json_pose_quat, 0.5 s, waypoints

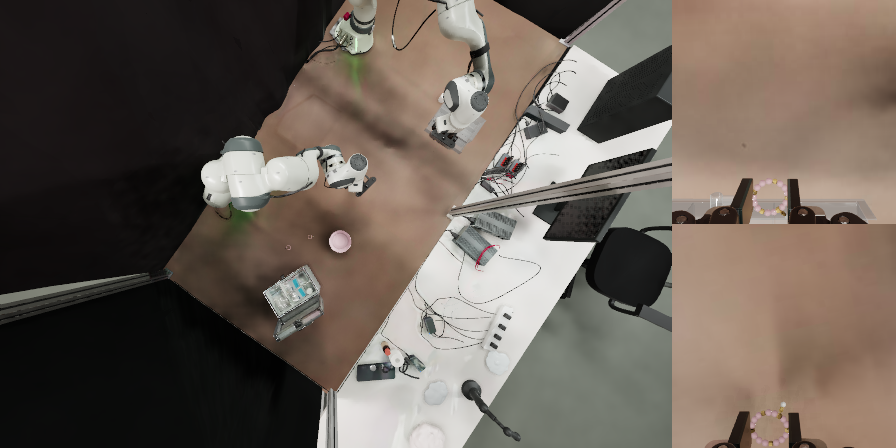R 420 -180 58, 1 0 -100, -21 -98 0, 26. L 660 234 127, 0 0 -100, -100 2 0, 25. Camera 500 -452 1294, -2 3 -100, 82 57 0
{"right": {"position": [0.420, -0.180, 0.058], "rotation": [0.000, 0.995, -0.104, 0.003], "gripper": 0.026}, "left": {"position": [0.660, 0.234, 0.127], "rotation": [0.002, 0.700, -0.715, -0.001], "gripper": 0.025}}

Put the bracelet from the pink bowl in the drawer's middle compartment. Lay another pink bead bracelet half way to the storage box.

{"right": {"position": [0.450, -0.109, 0.055], "rotation": [0.003, 0.985, -0.173, 0.000], "gripper": 0.000}, "left": {"position": [0.695, 0.287, 0.120], "gripper": 0.000}}
